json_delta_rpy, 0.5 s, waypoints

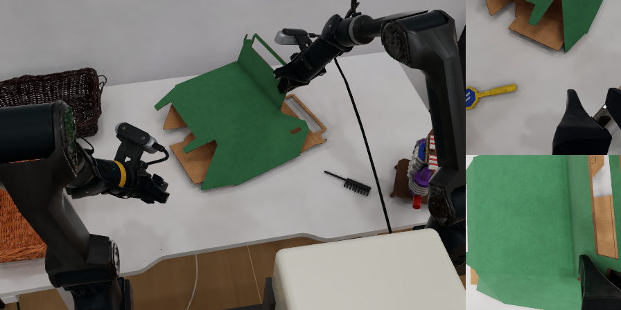R 480 -140 140, 28 41 -87, 30 -89 -33, 3. L 222 197 176, 45 -45 -78, -69 -72 2, 35. Camera -399 157 989, 63 -12 -77, -19 -98 0

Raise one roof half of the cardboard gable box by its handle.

{"right": {"position": {"x": 21.6, "y": -1.7, "z": 9.7}, "rotation": {"roll": -21.1, "pitch": -8.2, "yaw": 9.0}, "grip": 0.00}, "left": {"position": {"x": 3.9, "y": 1.3, "z": 3.7}, "rotation": {"roll": -0.4, "pitch": -0.8, "yaw": 0.6}, "grip": 0.36}}
